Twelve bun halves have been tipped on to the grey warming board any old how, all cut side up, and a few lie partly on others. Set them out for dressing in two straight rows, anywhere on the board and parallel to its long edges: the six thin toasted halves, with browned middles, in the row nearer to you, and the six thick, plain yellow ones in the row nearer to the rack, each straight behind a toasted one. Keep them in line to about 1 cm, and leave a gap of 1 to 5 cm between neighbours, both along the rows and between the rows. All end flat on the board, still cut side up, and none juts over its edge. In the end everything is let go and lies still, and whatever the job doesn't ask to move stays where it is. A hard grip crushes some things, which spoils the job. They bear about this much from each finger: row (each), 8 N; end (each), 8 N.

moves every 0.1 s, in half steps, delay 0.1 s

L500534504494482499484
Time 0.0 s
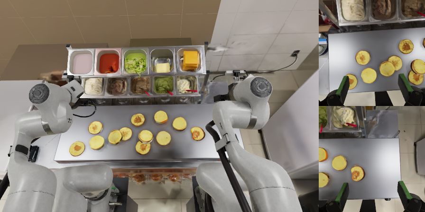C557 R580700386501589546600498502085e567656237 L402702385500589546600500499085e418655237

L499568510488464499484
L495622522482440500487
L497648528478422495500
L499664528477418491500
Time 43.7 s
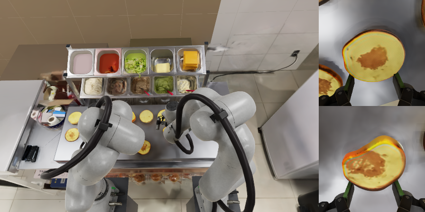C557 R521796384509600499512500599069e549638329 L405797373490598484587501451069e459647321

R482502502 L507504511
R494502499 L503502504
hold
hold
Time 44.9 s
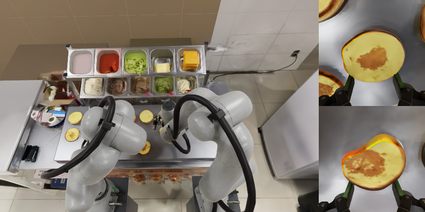C557 R517797384509600499511500599069e547638330 L406797375490598485588501452069e460648322

R471500490 L503500506
R483500494 L502500504
R502446496 L497444492
R513392493 L494390483
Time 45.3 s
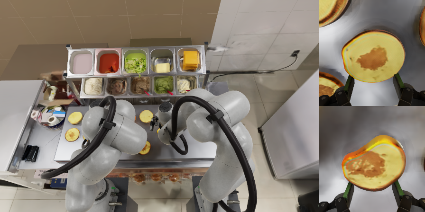C557 R513796383509600499511500599069e548638327 L406796377490598485588501452069e461648320

R535380492499512506500 L520408470498498498500e501470377
R551418492501526512500 L542456467498496498500e511492409
R575424499504544521516 L569494466502492500500
R590386503507558523516 L585508464504488500500
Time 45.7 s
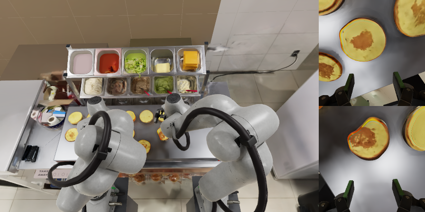C557 R521775383503600500527500596071e561631307 L412783372492598484589500454069e461644302

R603356496511562524513 L596506459502488498500
R602364492511560522505 L593504461502488500500
R599374498516560520500 L591504463502488498500
R598370502518562518500 L591506461504488500500
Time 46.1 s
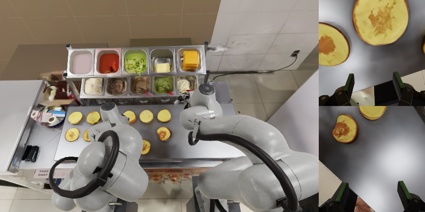C557 R542748384489599511567499574085e577634274 L432785365494599486592500461069e464647286

R599370498520560515500 L592504459504488500500
R599374498521560513500 L590502458502488500500
R600372502521562511500 L590500454502486498500
R600370502521562507500 L590500453502486500500
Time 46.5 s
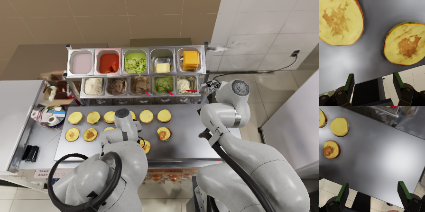C557 R564720385488594533594500535085e574648246 L451786357496599487595500470069e462649271

R576400501518548502500 L572506458502490500500
R554428501512534499500 L552512468502494500500
R520472500506516501500 L520510488
R504490500 L506504497
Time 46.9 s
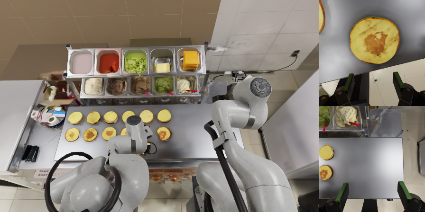C557 R579701386499589546600500503085e564655237 L465787349497599489597500475069e458652261

R494504497 Le500502496
R496498500
R496498500
R496500500
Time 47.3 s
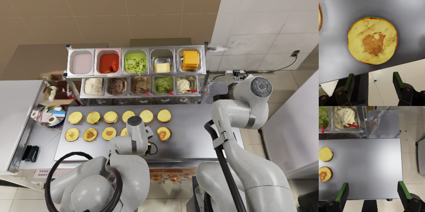C557 R579700386500588547600499502085e563655237 L465787349497599489597500476069e459652261

hold
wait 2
L500526498
L500554498
L500556504
